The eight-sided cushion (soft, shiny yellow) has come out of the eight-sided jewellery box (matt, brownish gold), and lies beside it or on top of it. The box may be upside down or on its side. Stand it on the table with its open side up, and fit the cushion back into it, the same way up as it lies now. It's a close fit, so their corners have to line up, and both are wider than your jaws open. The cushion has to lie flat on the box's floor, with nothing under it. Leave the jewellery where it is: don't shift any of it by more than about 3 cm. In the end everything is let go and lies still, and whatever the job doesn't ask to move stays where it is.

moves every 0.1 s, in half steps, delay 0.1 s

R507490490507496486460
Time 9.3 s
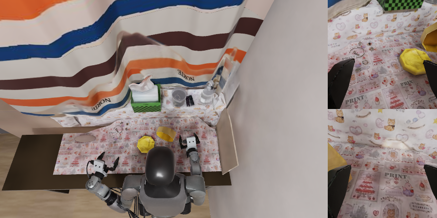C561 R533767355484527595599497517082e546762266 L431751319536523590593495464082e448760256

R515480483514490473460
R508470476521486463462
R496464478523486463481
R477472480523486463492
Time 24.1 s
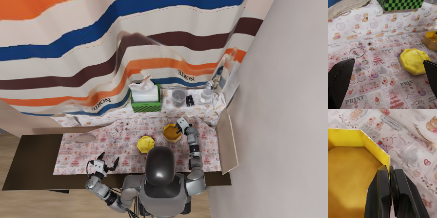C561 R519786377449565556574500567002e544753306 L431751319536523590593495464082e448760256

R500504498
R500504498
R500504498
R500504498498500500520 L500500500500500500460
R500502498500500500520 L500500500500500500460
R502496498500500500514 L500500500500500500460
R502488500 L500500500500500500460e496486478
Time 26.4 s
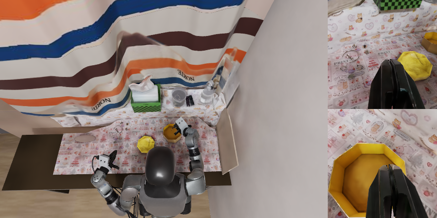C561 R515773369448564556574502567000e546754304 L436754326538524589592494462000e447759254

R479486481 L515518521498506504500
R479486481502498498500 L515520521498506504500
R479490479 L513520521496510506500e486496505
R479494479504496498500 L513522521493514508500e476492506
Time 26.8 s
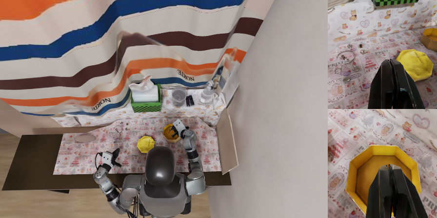C561 R512771365447564556573502568000e544755303 L439756329541526587591496459000e447759255

R478496476504496500500 L515522519491518509500
R477496478506496500500 L515524519491518509500
R485496487 L509514513493512508500
R487496487504498498500 L509516513494512506500
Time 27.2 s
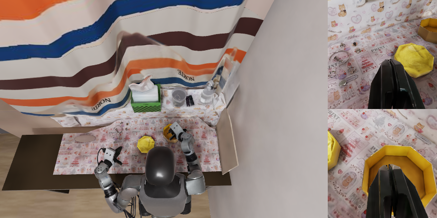C561 R507771361444562555571503570000e543757300 L441760333548533581586499450000e442758257

R485496483504498498500 L511516515494514506500
R479496479504496500500 L513520519491518509500
R477496478504496500500 L515522519491520509500
R485496485 L509516513493514508500
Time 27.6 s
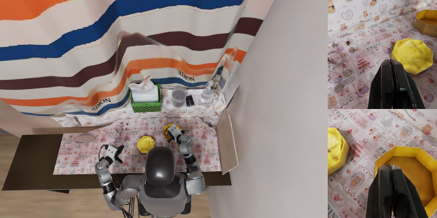C561 R504771357443561554570502572000e542758298 L444763335554539575581499442000e439757260

R485498485504498498500 L509516513494512506500
R481498483504496498500 L511516515493514508500
R477498478 L513520519493518510500
R478496476504496500500e481510483 L513522519491518509500
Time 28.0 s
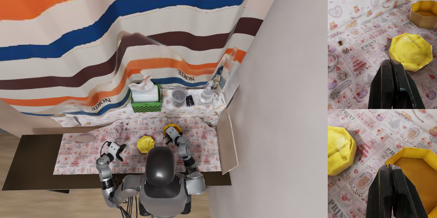C561 R501771354441561554568501573000e541759296 L446766337559544568576500435000e436756264

R485498483e483508485 L507516513493512508500
R487500485504498500500 L507516513493512508500
R483500485506496498500 L509518515495514508500
R477502478506494500500 L511520519493518510500
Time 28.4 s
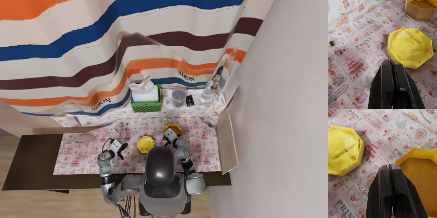C561 R498771351440560554568502574000e538761294 L448770339563549560570500428000e433755268

R475502478506494500500 L511522519493518510500
R483500485 L507514513493514508500
R485504489 L505516510496512506500
R487508489504496500500 L505514510495512508500
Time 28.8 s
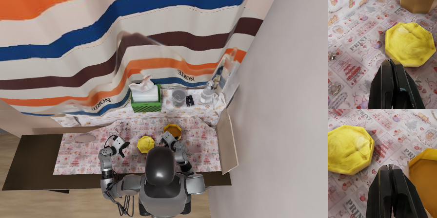C561 R494772348438558553566501575000e537762290 L450773342566554552562499422000e431754273

R483510487 L505516512495512508500
R485512487504496500500 L503514512495512508500
R483510487 L503514512495512508500
R485510487504496500500 L503512510498510506500
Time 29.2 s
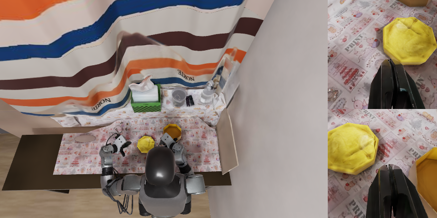C561 R493774346438557553565501576000e536763287 L451776343568558545556498417000e430753276

R489504491e495502490 L499506508500506504500e491488511
R490502493 L500502506500504504500e489488507
R490504493 L501500508500506504500
R492506493e500500496 L501500508e497496510
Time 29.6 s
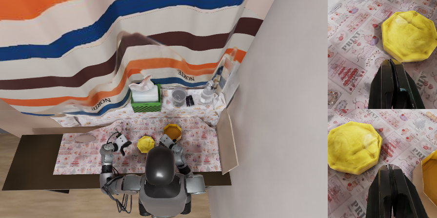C561 R491775345437557553564500577000e536763285 L452779343568561540552498415000e429751278

R492506493500496500500 L499498510
R491506491 L499500508502504502500
R490504493e504500496 L499498508e495494510
R492506493 L499500508502504504500
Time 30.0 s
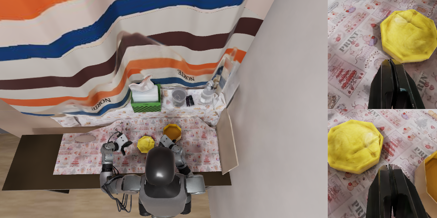C561 R491776344437557553564500577000e536763284 L452780344569562538550497414000e429751280

R491508491502496500500 L499500510500504504500
R491508491 L501500512500506502500
R489508491 L499500510500506504500
R490504493e504500496 L497500508e495492510
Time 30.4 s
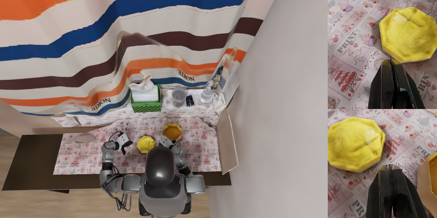C561 R491778344437557553564499577000e536764283 L453781344569563535548497412000e429750281

R491504491502496502500 L497500508502504504500
R491506491 L497500510502504504500
R489506491 L501500512502506502500
R492506493e504500498 L499498510e497494512
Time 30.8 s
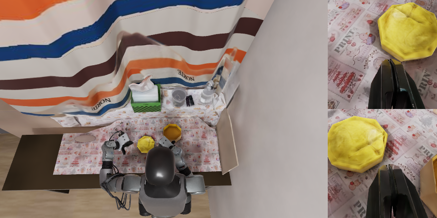C561 R490779343436556553563499578000e537764282 L453782345569565532545496411000e428750283

R491504491500494500500 L497498508502504502500
R489506489500494500500 L497498510500504504500
R491504491 L501496510
R492502493 L499496508
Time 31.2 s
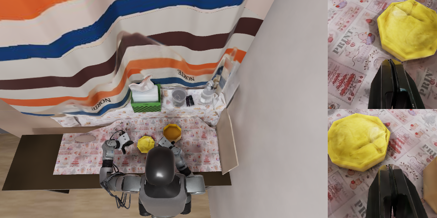C561 R489780343435556552562499578000e537764282 L453784345569566530543496410000e428749284

R492500495 L496494506
R494500496 L495492508
R494500496 L495492508
R494498496 L495492508
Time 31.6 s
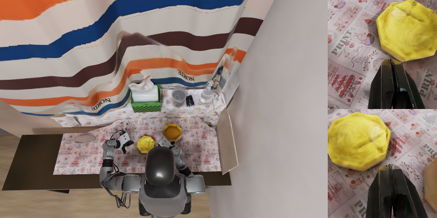C561 R489780342436556552562499578000e537764282 L454784345569567528542495409000e428749285

R494498496 L495492508
R494498496 L495492508
R494498496 L495492508
R494498496 L495492508
R496498496 L495492508
R498498498 L497492508
L497492508
L498492506
L498494506
L498494506
L498494506
L498494506
L498494506
L498494504
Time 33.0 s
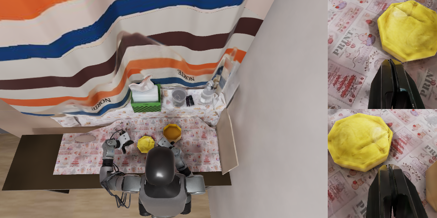C561 R489780342435556552561499579000e537764282 L454783345569566529542496409000e428749285

L498496504
L498496502
L498496502
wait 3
R494512500500494500500 L504508500502508500500
R490522499500488500500 L508520501502514500500
R488532499500482500500 L510530499500518500500
R490530501500484500500 L512530497498516500500
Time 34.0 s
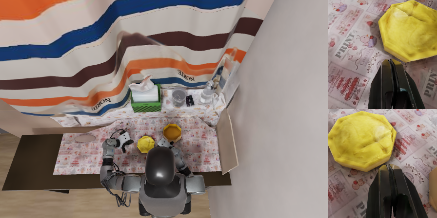C561 R487782341433556549558498582000e538764282 L454784346570566527538498408000e429749287

R488526505500486502500 L512532495498514500500
R486528505500488502500 L514532495498514500500
R492520505500492500500 L512526495498510500500e501498512
R494516506 L512518497e498494506
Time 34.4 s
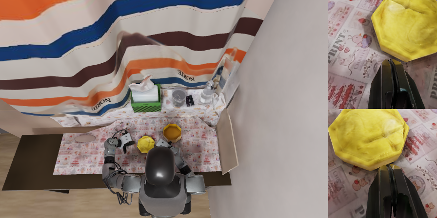C561 R485787341429555543550499586000e539764283 L455788346572566522531497405000e431750289

R492510505 L518514495
R484508505 L524508498
R480502505 L526504498
R478500504 L528502496
